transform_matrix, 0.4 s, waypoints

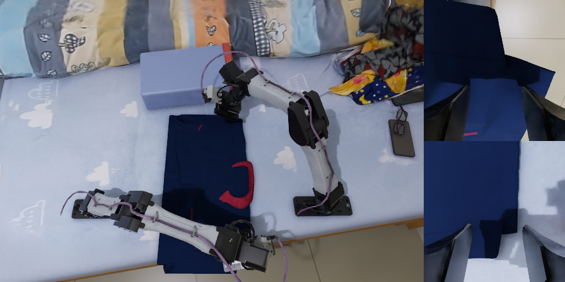R 370 -72 53, 3 44 -90, 100 -6 0, 56. L -150 -65 36, 6 -24 -97, -99 -14 -2, 56. Camera -209 -21 983, 44 1 -90, -1 -100 -2
right matrix: 0.051 0.998 0.029 0.370 0.894 -0.059 0.444 -0.072 0.445 0.003 -0.895 0.053; gripper: 0.056
left matrix: 0.130 -0.990 0.056 -0.150 -0.962 -0.140 -0.237 -0.065 0.242 -0.023 -0.970 0.036; gripper: 0.056

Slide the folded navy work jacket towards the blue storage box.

right matrix: 0.066 0.998 0.018 0.371 0.902 -0.067 0.427 -0.071 0.428 -0.012 -0.904 0.026; gripper: 0.016
left matrix: 0.138 -0.989 0.060 -0.145 -0.960 -0.148 -0.239 -0.069 0.245 -0.024 -0.969 0.025; gripper: 0.016
